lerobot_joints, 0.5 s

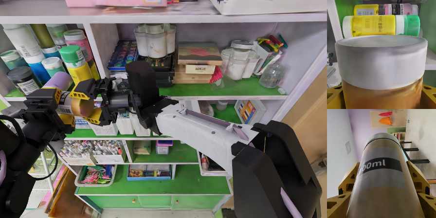R joints 39 123 101 19 -56 89, 366 232 355, -8 100 -2, -3 -2 -100, 62. L joints 12 60 36 23 14 -90, 371 281 355, 100 -2 -2, 2 0 100, 63. Camera 72 8 617, 73 0 -69, 0 -100 -1
{"right_j1.pos": 39.0, "right_j2.pos": 123.1, "right_j3.pos": 101.1, "right_j4.pos": 18.9, "right_j5.pos": -55.6, "right_j6.pos": 89.3, "right_grip.pos": 66, "left_j1.pos": 12.3, "left_j2.pos": 59.7, "left_j3.pos": 35.8, "left_j4.pos": 22.5, "left_j5.pos": 13.6, "left_j6.pos": -89.7, "left_grip.pos": 67}

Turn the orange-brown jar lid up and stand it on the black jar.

{"right_j1.pos": 39.0, "right_j2.pos": 123.2, "right_j3.pos": 101.4, "right_j4.pos": 19.4, "right_j5.pos": -56.1, "right_j6.pos": 89.1, "right_grip.pos": 53, "left_j1.pos": 11.8, "left_j2.pos": 60.2, "left_j3.pos": 36.3, "left_j4.pos": 22.5, "left_j5.pos": 11.6, "left_j6.pos": -89.7, "left_grip.pos": 53}
